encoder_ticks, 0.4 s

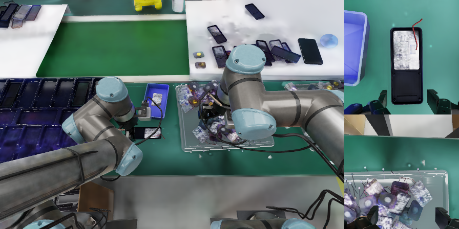R joints 91 -101 129 -118 -90 1, 361 -165 134, 0 0 -100, 0 100 0, 87. L joints 49 -86 137 -142 -90 -131, 370 154 19, 0 -1 -100, -100 0 0, 66. Camera 69 -7 756, 46 1 -89, -1 -100 -1
3085,897,3516,709,1022,2062,87,2600,1067,3609,438,1020,554,66

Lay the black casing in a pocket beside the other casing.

3310,1035,3415,671,1022,2287,88,2773,1129,3682,173,765,699,66
